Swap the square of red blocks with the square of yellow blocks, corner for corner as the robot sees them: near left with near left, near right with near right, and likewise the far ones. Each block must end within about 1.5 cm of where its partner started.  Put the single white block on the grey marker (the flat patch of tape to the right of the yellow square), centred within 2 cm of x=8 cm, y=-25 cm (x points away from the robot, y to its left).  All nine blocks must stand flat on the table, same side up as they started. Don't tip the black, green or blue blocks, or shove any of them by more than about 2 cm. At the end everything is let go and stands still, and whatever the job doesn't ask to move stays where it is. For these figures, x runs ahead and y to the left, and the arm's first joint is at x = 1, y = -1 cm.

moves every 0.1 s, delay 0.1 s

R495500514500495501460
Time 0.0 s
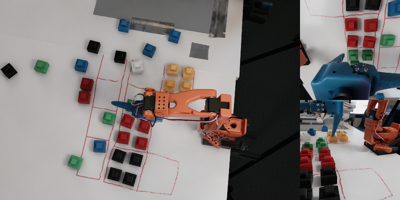C573 R499708302502600503597498475114

R490499529500492502460
R492500525500496501460
R492500525500495500460
R491499532500492500460
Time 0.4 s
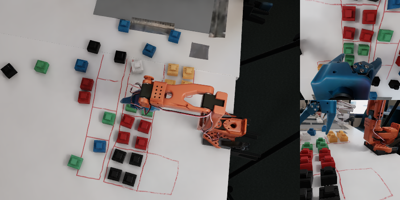C573 R495708311501600503599499489059

R493499533500494500466
R494501533500494500482
R494503535500493500493
R495505534500493500500
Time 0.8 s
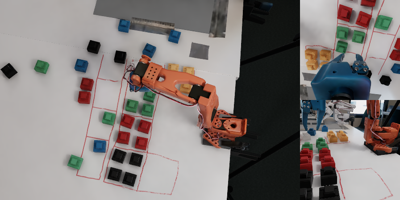C573 R492709325501600502600499501026

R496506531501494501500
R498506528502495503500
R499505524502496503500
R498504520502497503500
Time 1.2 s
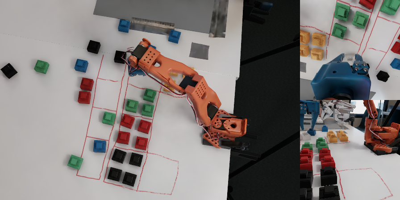C573 R491711336498600504599501511026

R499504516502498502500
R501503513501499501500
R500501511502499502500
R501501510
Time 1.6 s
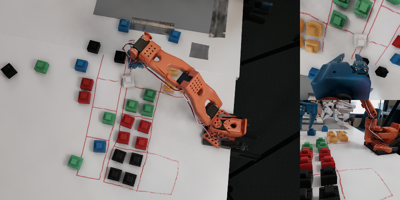C573 R490712341496600506599503515026

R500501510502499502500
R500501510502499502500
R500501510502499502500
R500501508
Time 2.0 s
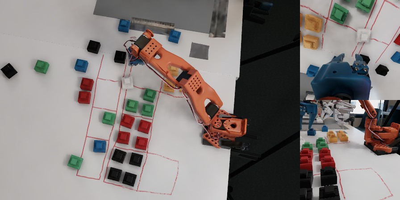C573 R490712343494600508598504518026

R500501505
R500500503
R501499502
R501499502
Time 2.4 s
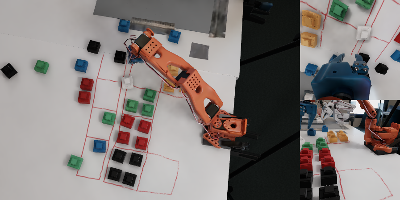C573 R490713344493599508598505518026

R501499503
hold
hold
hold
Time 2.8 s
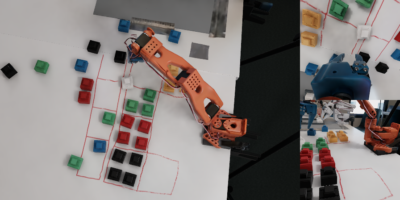C573 R490712345493599509598505518026

hold
R495501491499501500500
R491500484499503500500
R490500481498503500500
R489498485
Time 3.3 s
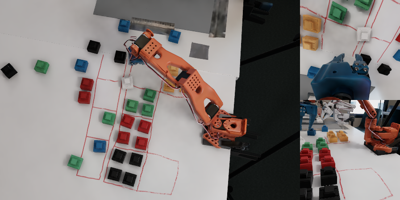C573 R489713342495600507599504513026

R492495490501501502500
R493490491501501503500
R493493491
R493498491500501501500
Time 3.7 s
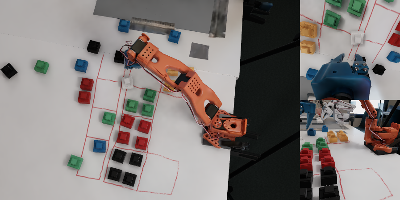C573 R487711339493599508599506512026

R495501490
R494501490499501500500
R496501492
R496500495
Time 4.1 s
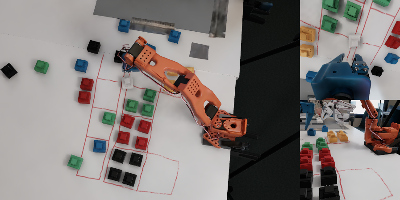C573 R486711337493600507599506510026

R498499496
R498499496
R498499496
R497500497
R498500498
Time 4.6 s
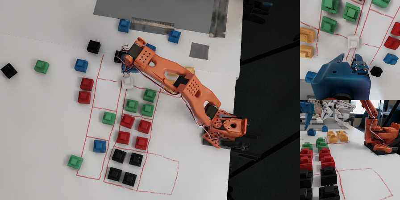C573 R485711336493600507599506510026

hold
hold
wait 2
R499501497
R497501495
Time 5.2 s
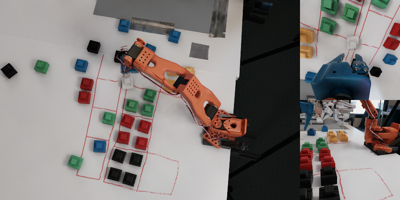C573 R485711336493600507599506510026

R497502494
R496501494499501500500
R497502493
R497502495
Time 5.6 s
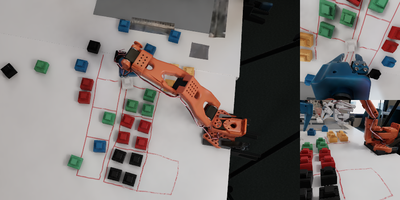C573 R484712333494600506599506509026

R497504495499500499500
R498506497
R499508499499500499500
R500506500
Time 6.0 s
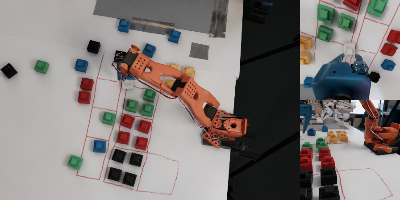C573 R483713332495600505599505509026

R499507501499500499500
R499508501499500498500
R500507500
R500505500
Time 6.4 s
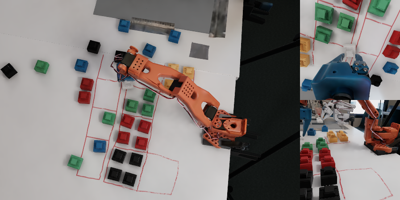C573 R483716332497600504600503509026

R500505500499500499500
R500506500
R500508501499500498500
R500506501
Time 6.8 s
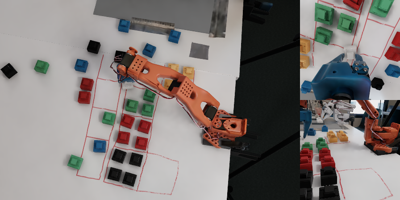C573 R483718332498600503600501509026

R501508500
R501509500499500498500
R502510499498500497500
R502512500498500497500
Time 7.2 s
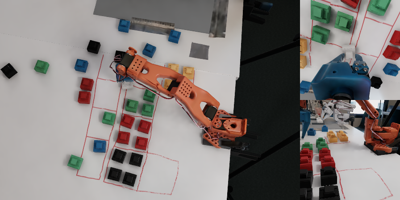C573 R482718332496600504600503509026

R500500500500500500500
R500500500
R501503500
R501502499
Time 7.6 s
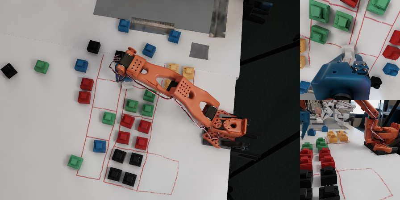C573 R481718332496600504600503509026

R503499499
R504495498
R503496499
R501498500
hold
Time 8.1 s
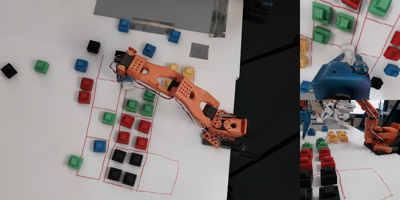C573 R482718332498600504600502509026

hold
R499498502500500501481
R499498504501500501481
R497499503501500502489
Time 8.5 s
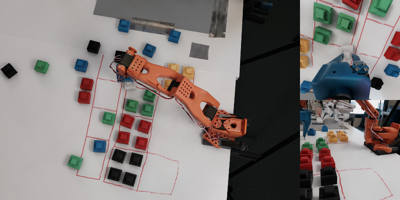C573 R482717332497600504600503509015

R498500502501500501492
R499487502502500504492
R500476503503500506492
R506472507504501506490
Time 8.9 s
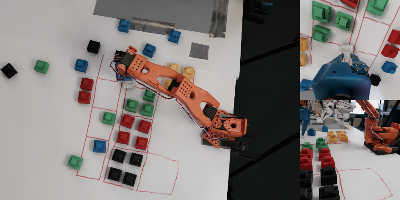C573 R481713332492599507599507509015

R513477512503502504490
R521485517502503501490
R528493523500505498490
R526496521500505497490
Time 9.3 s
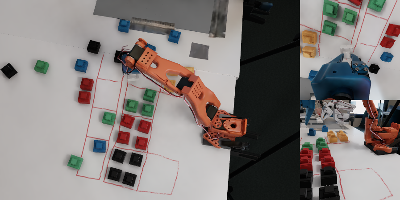C573 R489707336493599508600507507015

R526497520500505498490
R530498521499504498490
R526498519500504498490
R527498518500505499490
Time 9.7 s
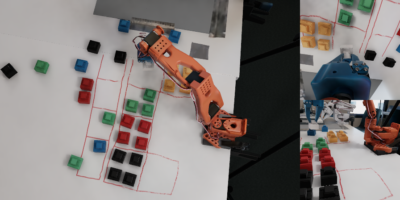C573 R499706344496600507600504501015

R532499518499505498490
R528499517500504499490
R528499516500504499490
R532500517500505499490
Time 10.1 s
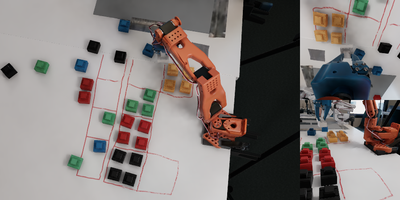C573 R509706350499600506600501496015

R529499515500505500490
R530500513500504500490
R533501514500504499490
R530501513500505500490
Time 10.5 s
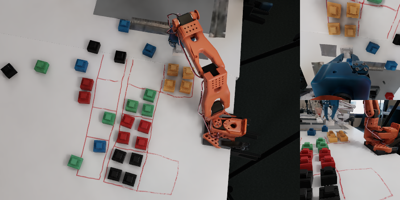C573 R522706355500600505599500490015

R530502512501505500490
R533503512501504500490
R529504511500504500490
R521510508498503499490
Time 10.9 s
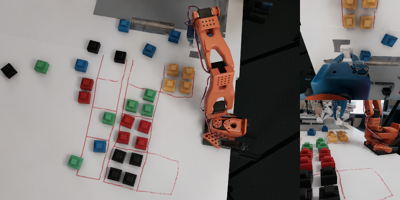C573 R533707359501600504599500484015

R517513506496502499490
R514513505496502500490
R509512503
R505511502
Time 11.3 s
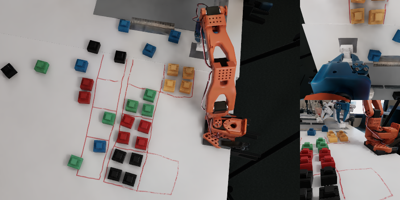C573 R537711361502600501598499482015

R504509502
R504509501
R504509501
R504510500498500500490
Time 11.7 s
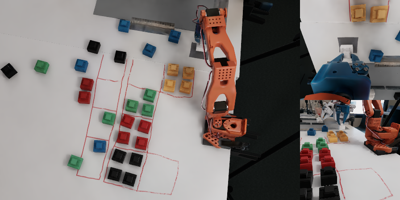C573 R537714361502600502598499482015

R504509500
R504507501
R504504500
R504503500
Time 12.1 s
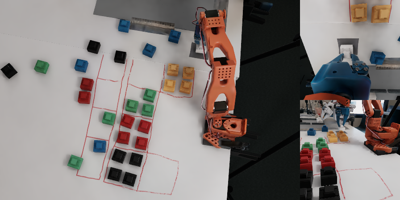C573 R537716361502600500598498482015

R504501501
R504501501
R504501501
R504501501
R502501501
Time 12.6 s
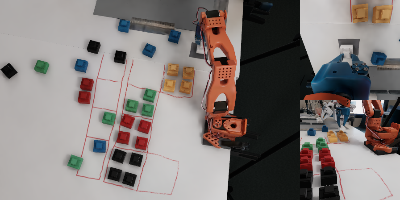C573 R538717361502600500598498482015

hold
hold
hold
R502500499500500500514
R504499499500500500513
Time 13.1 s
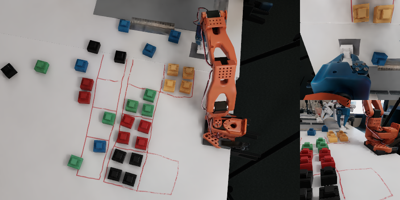C573 R538717361502600500598498482016

R503490499500500500511
R501482499
R495481493501499500500
R491484488502497500500
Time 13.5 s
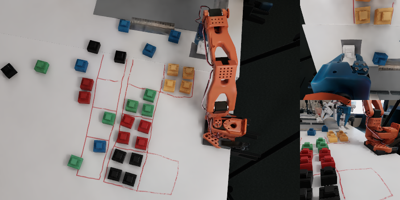C573 R539712360502600500598498482027

R485490478500495500500
R481492472501494500500
R485494480501495500500
R487499481501495500500
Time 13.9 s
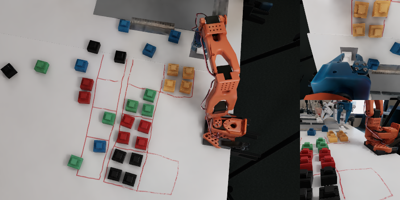C573 R535709351502600499599498488027

R485504477501495500500
R486503479501495500500
R490504484501497500500
R492506486500497500500
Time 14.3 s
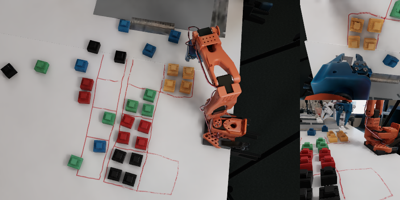C573 R531711343503600499600497494027

R493505488
R495502494
R496504497
R497506499
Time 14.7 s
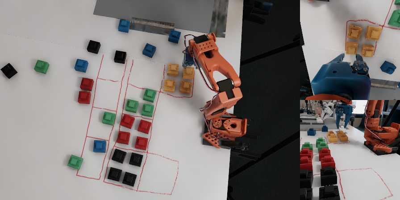C573 R529713341503600500600497496027

R498507498
R498507498
R498508497
R498508497
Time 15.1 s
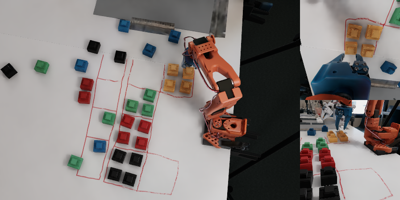C573 R529716341502600502600498496027

R498505497
R498502497
R498501497
R498501498
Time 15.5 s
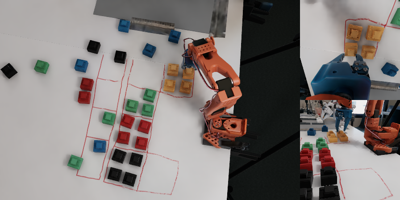C573 R529717341502600501600498496027

R498501498
R498501498
R499501498
hold
hold
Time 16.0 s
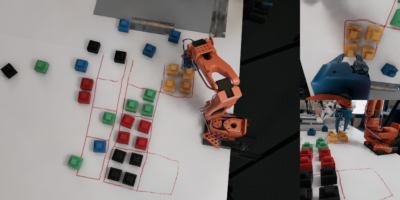C573 R529717341502600501600498496027

hold
R498500500500499500479
R497500500500499500479
R497500500500500500488
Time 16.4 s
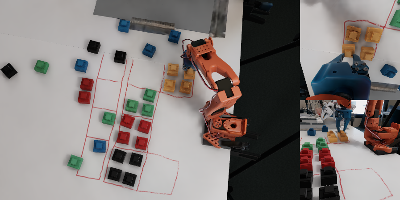C573 R528717340502600501600498496015

R496500500500500500492
R496487501500500500492
R498475501500500500492
R491472503
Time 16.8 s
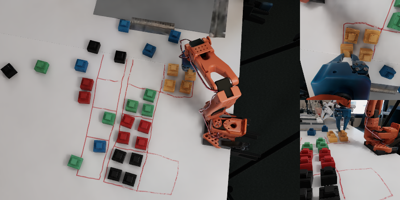C573 R528714339504600497600496496015

R483475503503502501490
R473483501503504501490
R466490501502505501490
R470495499500503500490
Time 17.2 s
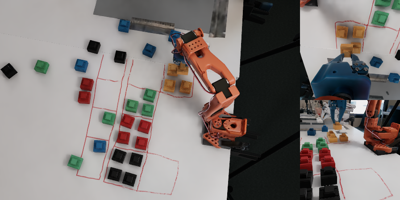C573 R517706340503600501599498489015

R470499497501503500490
R467502496501504501490
R469503496500503500490
R477508497500502500490
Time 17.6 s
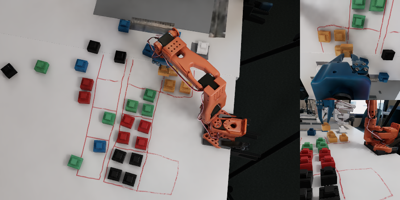C573 R505707339502600501598498483015

R484512497501502501490
R487511498
R493510499
R497510500
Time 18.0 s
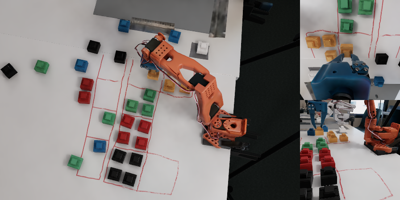C573 R499712338501600502598499481015

R499508501
R500508500
R499507500
R500507500
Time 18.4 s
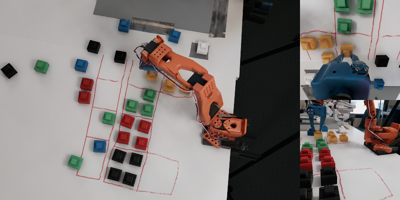C573 R499715338501600502598499481015

R500507500
R500505500
R500502500
hold
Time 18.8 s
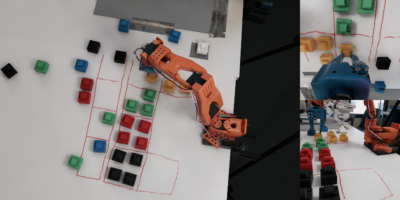C573 R499717338501600502598499481015

hold
hold
R501499499500501500514
R503498499500501500513
R503490500500500500511
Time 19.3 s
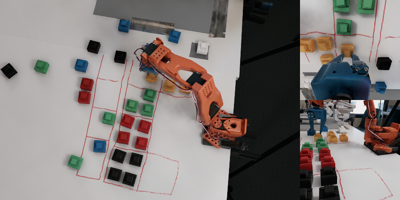C573 R500718338503600501598497480024

R500480501
R498480493
R494483487502501502500
R493489475501502501500
